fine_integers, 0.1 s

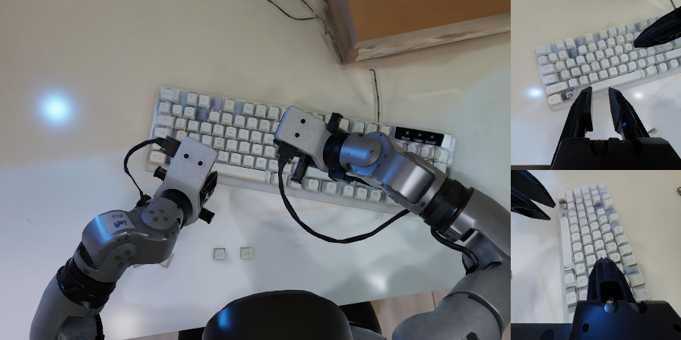R 300 -46 33, 38 63 -68, 86 -51 1, 0. L 267 68 51, 52 -38 -77, -58 -81 1, 22. Camera 114 18 945, 16 -2 -99, -15 -99 0
29976,-4612,3329,-22335,-12712,-9780,0,26743,6849,5085,26330,-8412,9489,2193

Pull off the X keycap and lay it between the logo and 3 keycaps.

29387,-5112,2306,-22648,-12670,-9270,0,29421,7992,5253,27895,-5265,9870,2138
